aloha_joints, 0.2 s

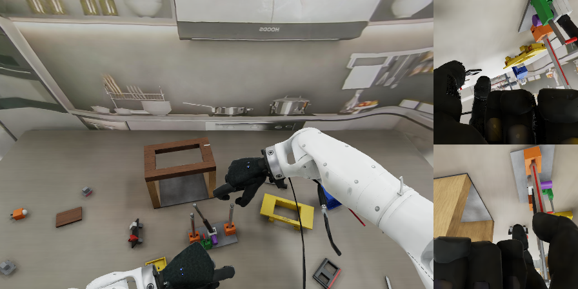R joints -35 -59 23 -64 -51 -59 3, 460 -42 143, -48 17 -86, -49 -87 10, 15, tips -15 -136 175, -16 -164 175, -15 -132 119, 0 -126 108, 13 -127 98. L joints 66 -43 -10 -96 75 7 30, 298 -21 68, -9 -63 -77, 67 -61 42, 20, tips -8 140 187, -8 170 181, -9 142 118, 2 139 106, 16 129 87. Camera 96 -6 694, 72 1 -69, 3 -100 1
[1.155, -0.745, -0.166, -1.680, 1.310, 0.131, 0.528, 0.20, -0.008, 0.140, 0.187, -0.008, 0.170, 0.181, -0.009, 0.142, 0.118, 0.002, 0.139, 0.106, 0.016, 0.129, 0.087, -0.605, -1.025, 0.401, -1.119, -0.893, -1.036, 0.050, 0.16, -0.015, -0.136, 0.175, -0.016, -0.164, 0.175, -0.015, -0.132, 0.119, 0.000, -0.126, 0.108, 0.013, -0.127, 0.098]

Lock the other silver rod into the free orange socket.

[1.155, -0.745, -0.166, -1.680, 1.310, 0.131, 0.528, 0.22, -0.007, 0.141, 0.187, -0.008, 0.169, 0.181, -0.009, 0.142, 0.118, 0.002, 0.139, 0.106, 0.016, 0.129, 0.087, -0.543, -1.024, 0.270, -1.089, -0.905, -1.010, -0.055, 0.18, -0.015, -0.136, 0.175, -0.015, -0.163, 0.174, -0.015, -0.132, 0.119, 0.000, -0.126, 0.108, 0.013, -0.127, 0.098]
